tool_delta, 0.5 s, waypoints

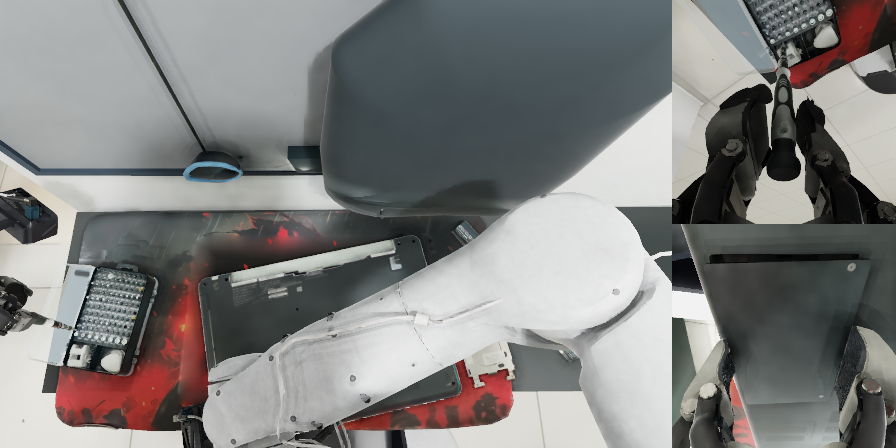R -84 729 -23, 0 100 2, -22 -2 97, 77. L -389 562 78, 4 100 -7, 83 -8 -55, 16. Camera 760, -1 94 33, 100 1 0

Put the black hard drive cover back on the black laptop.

R500497502500500500483 L500500500500500500484
